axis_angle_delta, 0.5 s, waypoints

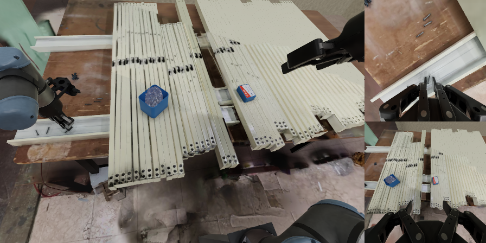R 375 -367 418, 46 -1 -89, 1 -100 2, 87. L 540 284 39, 0 0 -100, -60 -80 0, 19. Camera 131 -21 657, 50 -19 -84, -20 -97 10

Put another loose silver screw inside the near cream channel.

left position: 6.4 -3.2 3.5; rotation: 0.00 0.00 1.00 46.0; gripper: 1.9
